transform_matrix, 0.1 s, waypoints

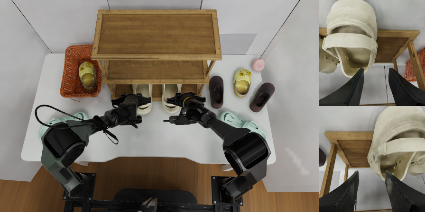R 386 -119 118, 63 6 -77, -6 100 2, 38. L 372 113 126, 65 9 -76, -10 99 3, 39. Camera -25 -31 1021, 37 2 -93, 4 -100 -1
right matrix: -0.772 -0.065 0.632 0.386 -0.036 0.998 0.058 -0.119 -0.634 0.022 -0.773 0.118; gripper: 0.038
left matrix: -0.756 -0.104 0.647 0.372 -0.059 0.994 0.091 0.113 -0.652 0.031 -0.757 0.126; gripper: 0.039

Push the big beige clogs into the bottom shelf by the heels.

right matrix: -0.778 -0.165 0.606 0.350 -0.014 0.969 0.246 -0.122 -0.628 0.183 -0.756 0.113; gripper: 0.040
left matrix: -0.751 -0.103 0.652 0.336 -0.074 0.995 0.072 0.108 -0.656 0.006 -0.755 0.126; gripper: 0.040
